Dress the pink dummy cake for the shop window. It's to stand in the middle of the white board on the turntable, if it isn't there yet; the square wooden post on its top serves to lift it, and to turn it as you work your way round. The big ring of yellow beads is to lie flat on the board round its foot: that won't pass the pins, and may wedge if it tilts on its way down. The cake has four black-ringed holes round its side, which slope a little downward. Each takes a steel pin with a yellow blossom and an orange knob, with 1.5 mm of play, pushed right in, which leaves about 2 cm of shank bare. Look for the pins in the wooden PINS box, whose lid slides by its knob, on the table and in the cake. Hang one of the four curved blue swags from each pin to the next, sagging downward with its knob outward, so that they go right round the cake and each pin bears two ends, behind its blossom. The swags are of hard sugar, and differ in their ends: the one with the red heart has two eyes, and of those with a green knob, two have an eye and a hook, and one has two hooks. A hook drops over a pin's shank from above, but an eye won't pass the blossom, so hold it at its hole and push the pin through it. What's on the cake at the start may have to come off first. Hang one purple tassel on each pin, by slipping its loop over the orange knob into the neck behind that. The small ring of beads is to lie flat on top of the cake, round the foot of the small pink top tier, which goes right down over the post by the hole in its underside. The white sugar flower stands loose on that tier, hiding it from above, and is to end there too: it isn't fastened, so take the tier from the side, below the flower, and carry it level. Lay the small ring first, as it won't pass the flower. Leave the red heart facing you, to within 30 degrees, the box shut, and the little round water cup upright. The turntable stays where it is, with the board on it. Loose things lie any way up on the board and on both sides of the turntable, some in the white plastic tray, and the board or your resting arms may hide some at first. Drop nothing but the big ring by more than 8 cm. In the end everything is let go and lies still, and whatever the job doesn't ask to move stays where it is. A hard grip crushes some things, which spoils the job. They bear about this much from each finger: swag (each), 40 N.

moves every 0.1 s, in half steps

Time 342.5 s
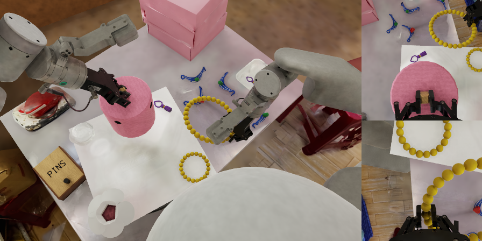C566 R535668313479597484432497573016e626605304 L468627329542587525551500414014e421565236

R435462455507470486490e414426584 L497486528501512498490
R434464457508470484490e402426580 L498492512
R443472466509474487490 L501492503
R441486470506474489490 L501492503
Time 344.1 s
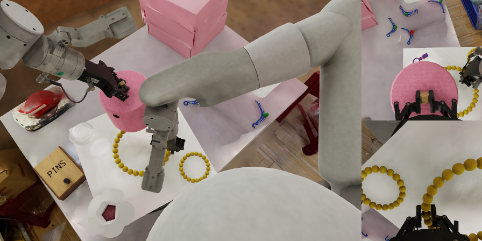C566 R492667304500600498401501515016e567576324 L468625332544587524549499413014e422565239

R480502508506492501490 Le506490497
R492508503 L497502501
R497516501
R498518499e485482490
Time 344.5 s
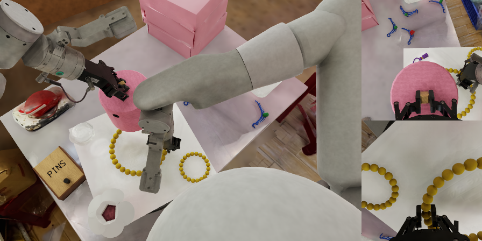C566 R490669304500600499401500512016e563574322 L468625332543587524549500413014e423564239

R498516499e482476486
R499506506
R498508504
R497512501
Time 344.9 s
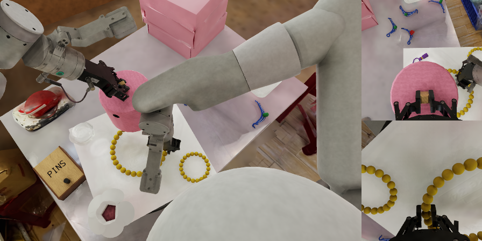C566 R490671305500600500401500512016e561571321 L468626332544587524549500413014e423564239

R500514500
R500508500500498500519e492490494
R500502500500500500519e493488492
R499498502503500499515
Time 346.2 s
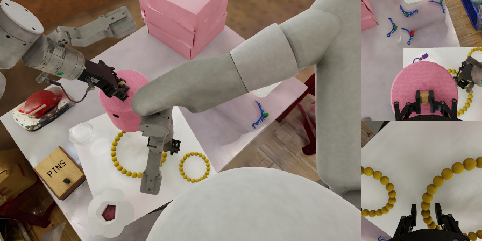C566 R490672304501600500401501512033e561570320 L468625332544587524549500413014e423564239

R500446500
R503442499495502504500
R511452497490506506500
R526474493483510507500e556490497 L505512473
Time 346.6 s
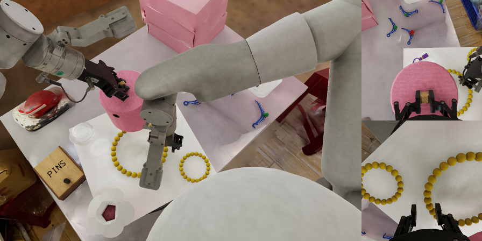C566 R492663303498600494401499515033e567567319 L468626331543587524549500413014e423564238

R532490490479514510500e563498501 L511522445
R529498497483512507500 L509520444
R530500495481512506500 L507518447
R535504489478514509500 L509522439
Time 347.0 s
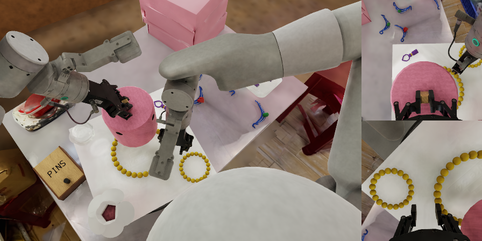C566 R498662302492598481403496524033e578568320 L470630320543587524549500413014e418565230

R530504491482512509500 L508518446
R531502489480512508500 L507520447
R536502487476514508500e564520495 L508524441e470528453
R530504491480512508500e551516493 L510520446e473528461
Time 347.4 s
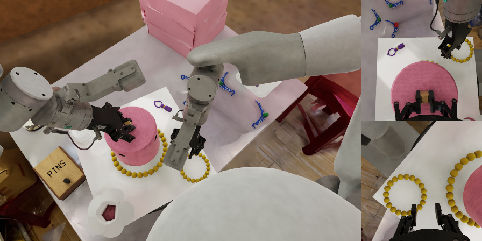C566 R504662300484593468406495534033e591573319 L472635309543587524549500413014e413567222

R531502492480512508500 L508508477
R540500487474516511500 L501502494
R547502488469520511500 L499500497
R548504486469520511500
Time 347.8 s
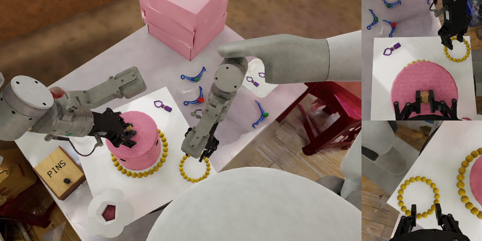C566 R512663298473585455411495545033e605580316 L472635307544587524549500413014e412569220

R543504486472518510500
R536502487475516509500e567558472
R528500490480512508500e553552476
R515502492488506505500
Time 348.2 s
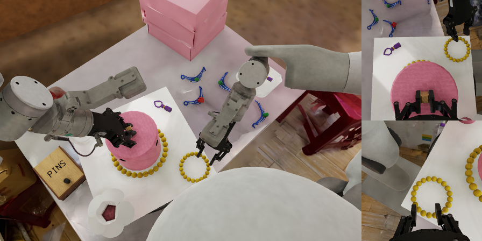C566 R518663296463576446416498554033e617590312 L472635307543587524549500413014e412569220

R513502493491504504500
R514500494491506504500
R517500493489506503500
R515500492489504503500
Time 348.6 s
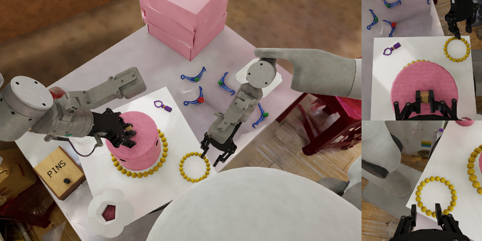C566 R521663295459571442418499557033e621593309 L472635307544587524549500413014e412569220

R514502494489506503500
R513502496489506503500
R511500497492504503500
R505500498e511516492
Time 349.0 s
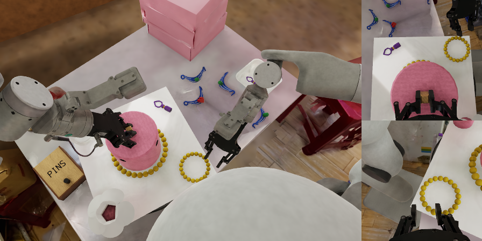C566 R523663295456567440420501560033e624595306 L472635307544587524549500413014e412569220

Re506514497
R502502496
hold
hold
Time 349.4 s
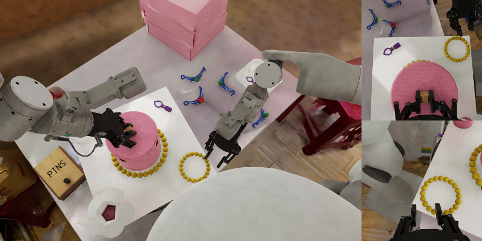C566 R523663295456566440420501560033e624597306 L472635307544587524549500413014e412569220

hold
R492516485500498500500 L500506504
R485528472500496500500 L499512506
R487530468 L498512508
R489526474498496499500 L499514506
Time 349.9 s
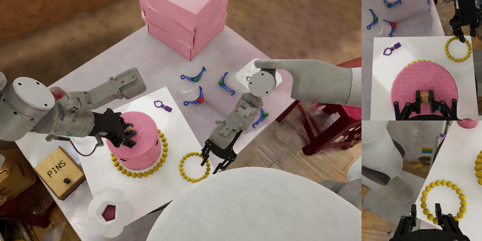C566 R521668290456566439419500559033e622597308 L472637308544587524549500413014e412570221

R490520479 L500514504
R493518483 L499514502
R496512487 L500510500
R498510487 L500512500
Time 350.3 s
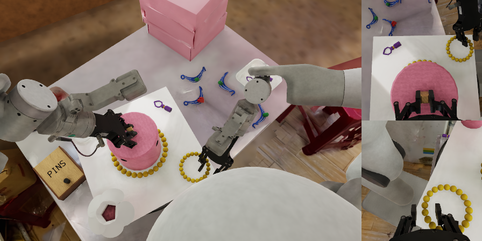C566 R519671288457566439419501558033e620597310 L472639308544587524549500413014e411570221

R495510488 L500512500
R495512488 L500514500
R497508492 L500510500
R500504496500498500467e499512502 L500510500
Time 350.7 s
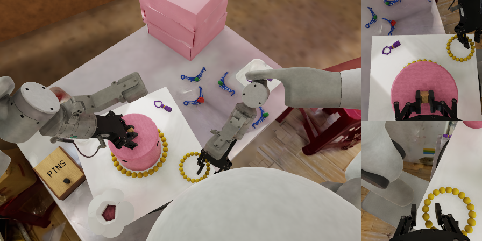C566 R518672286457566439418500558027e619597311 L472641308544587524549500413014e411571222

R500502500500498500467e502512501 L500510500
R501502498498500499479 L500508500500500500519
R500502500501502498489 L499504502500500500519
R500502500501502498489 L498504499500500500516
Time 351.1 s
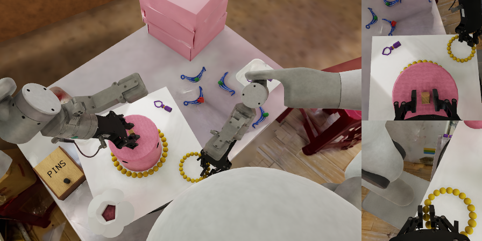C566 R518672286457566438418501557011e620598311 L472641308544586525549500413029e411571222

R500502500500500500489 L498506499
L499506497
L499506497
L499506497
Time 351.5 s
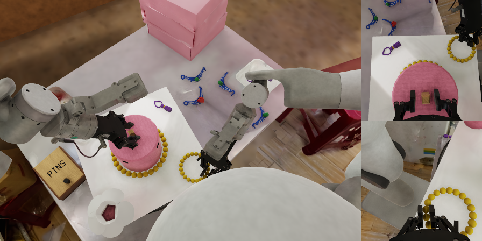C566 R518672286457566438418501557011e620598311 L472641308544586525549500413032e411571222

L498506499
hold
hold
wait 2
R502482501 L491484495
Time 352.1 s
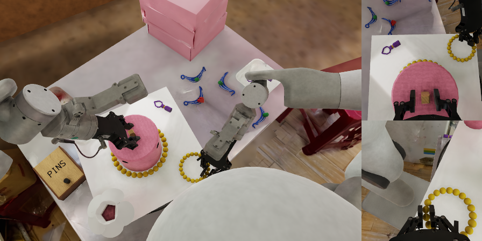C566 R519672286458566438418501557011e620598311 L472641308544587524548500412032e411571221

R502464501 L482466491
R493440501 L466454487502494501500
R489428503 L456456481500490500500
R472412510 L429496468497474501500
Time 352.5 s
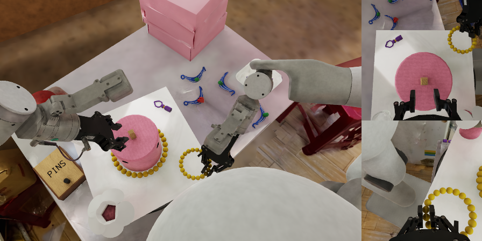C566 R517660286458566438418503558011e621596310 L464635304542587526554499416032e410571214

R455402517 L403536461495458502500
R443402522503496504490 L398556454492452498500e468572414
R441404523 L400560455494450499500e475578417
R432414528 L409566457495448497476
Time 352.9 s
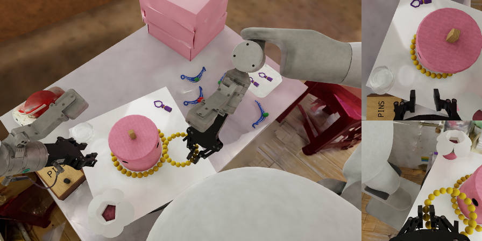C566 R506641291458565437418502557011e612589315 L443646296530589535580497440028e405583197

R423422532 L415570460495448497476
R413438534 L422578464495446497484
R406448534502496501490 L428582469495444497500
R412478526502492501490 L438586472492444498500
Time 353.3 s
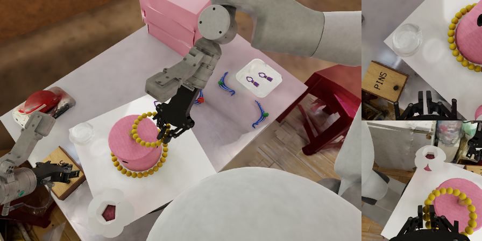C566 R489630299458566438417501556011e596581321 L426662290514590541597495477005e405594187

R418504518502490501490 L441588474492444498500
R442514508501492498490 L450592479491444500500
R459512501 L456596481489444499500
R480504499 L464598486487446500500
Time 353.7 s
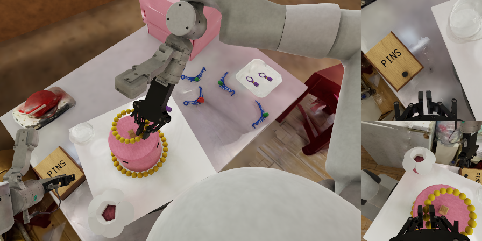C566 R479632301461567437415501553011e582580325 L416678288499592540599495515005e404597186

R493498496 L467598490486446502500
R498496499 L475590492486454502500e487518559
R499496497 L480582492488460501500e490530554
R499496497 L489558494492470498500
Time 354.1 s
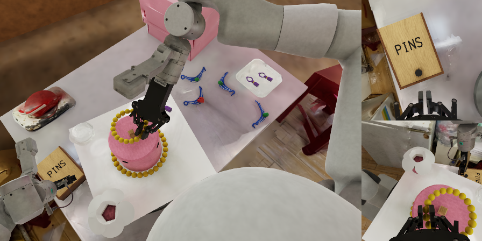C566 R478633301461567437415501553011e582580325 L409698286485595527586499552005e402600198

R497494496 L493538496494480499500
R499496497e497486496 L495516502497490501500
Re498486495 L500504500
hold
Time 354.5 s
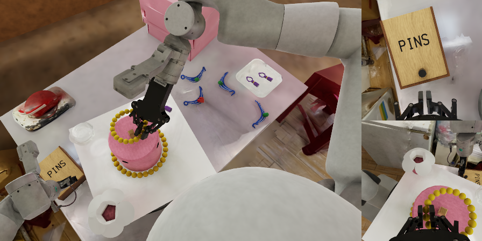C566 R478632301461567437415501553011e582579324 L408701286483596524582500557005e401600202

hold
hold
hold
hold
hold
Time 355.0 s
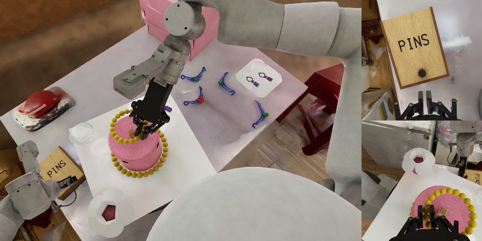C566 R478632301461567437415501553011e582579324 L408701286483596524582500557005e401601202

hold
hold
R501510494501498503490 L501524498502498501500
R503520490 L502548496502496501500
R504534493 L502554496
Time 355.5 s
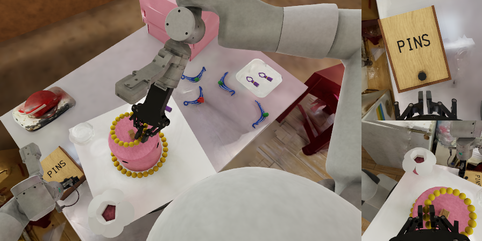C566 R478634300461567437415499552011e582579324 L408705286482595526581500559005e401602204

R504540497 L496546503e498526517
R503538499 L493532505e499524511
R503532499 L495524506
R503524499 L485512517
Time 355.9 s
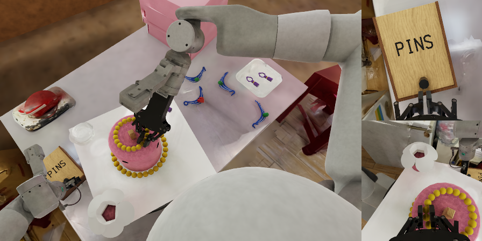C566 R478641299461567437415499552011e582582325 L406712288482595525581500559005e401605207

R502520501 L474504525
R501512503499500502514 L461502536
R502504501499500502509 L449500546
R501502503500500500507e497488496 L466500530e502516513
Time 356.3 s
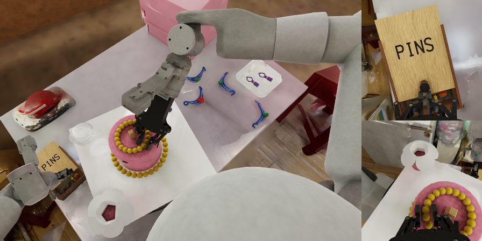C566 R478643299460566436414499552019e582583326 L399712294483595525581500558005e401606212

Re493486496 L466500530e502522513
L457504536
L469502529
L473500526
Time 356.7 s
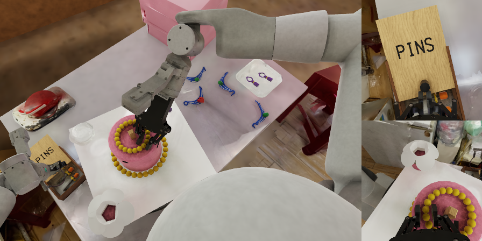C566 R478643299461566436414499552020e581581325 L392712301482595525581500559005e402609217

L468502531
L465500533e504518522
L473502526e505520516
L479504518
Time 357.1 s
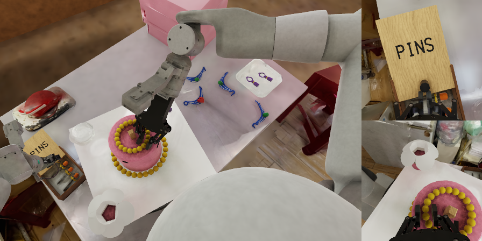C566 R478643299461566436414499552020e581581325 L385712307482595525581500559005e403611221

Re496486495 L484502514
Re494484495 L486500513
L489502512
L494502508
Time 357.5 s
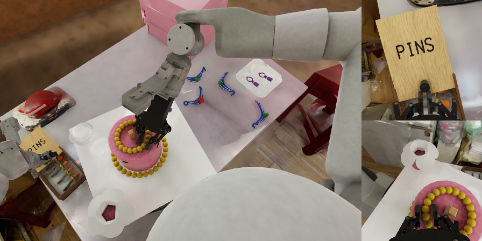C566 R478643299461566436414499552020e581580325 L383712309482595525581500559005e403612224

L494502508
L491502509e503514504
L491500509e503514504
L495502504
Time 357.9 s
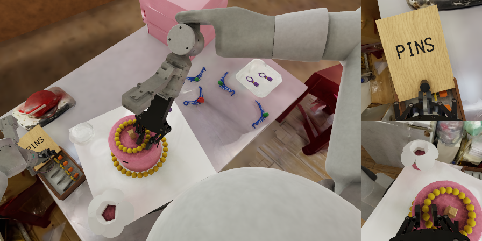C566 R478643299461566436414499552020e581579325 L381712311482595525581500559005e404613224

hold
hold
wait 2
R508486511 L506490497
R515474523 L511478492
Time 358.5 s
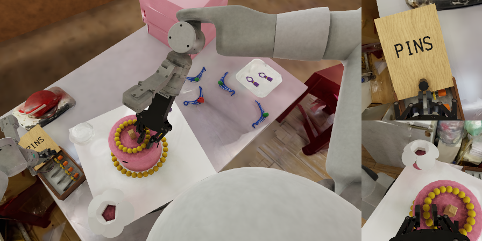C566 R479642301461566436414499551020e582579324 L382711310482595524581500558005e404613224

R524464542500506500500 L509458491502502501500
R528460551499510497500 L505444491502504501500
R537468567499530493500 L509460491504522500500
R545478578499546488500 L514484489507540499500
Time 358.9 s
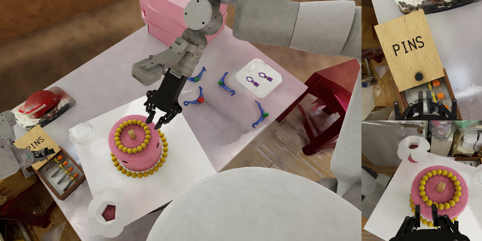C566 R486636312455568442423503564020e589577322 L384703309485594529588499547005e402610218

R553492580500552487500 L519504481505546498500e494506456
R552502579500554487500 L520508479505550498500e496508460
R553528572500556487524 L523512478508550497517
R553548571500556487524 L520510479507548499517
